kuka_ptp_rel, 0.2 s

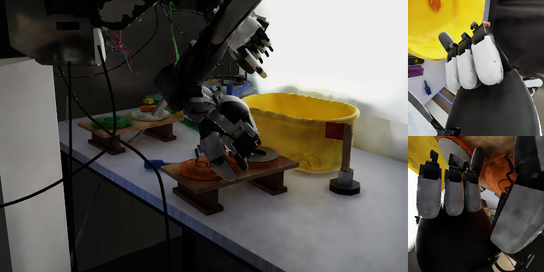R joints -78 -47 12 -140 -76 45, 221 -218 79, 1 -3 -100, -91 -41 1, 47, tips 33 110 76, 35 38 82, 22 77 10, 38 76 -3, 52 74 -17. L joints 2 -78 96 115 -69 11, 517 28 208, 13 -3 -99, -31 -95 -1, 49, tips 31 -105 76, 32 -31 79, 21 -71 12, 36 -70 -1, 51 -70 -13. Camera -400 -886 438, 60 74 -30, 78 -63 0

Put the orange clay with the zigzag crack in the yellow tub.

R: PTP_REL {A1 0.95, A2 -2.71, A3 -0.80, A4 1.23, A5 -1.44, A6 -2.86}
R: GRIP(44.1)
L: PTP_REL {A1 -2.95, A2 3.57, A3 -1.20, A4 1.47, A5 -3.30, A6 -1.41}
L: GRIP(54.8)
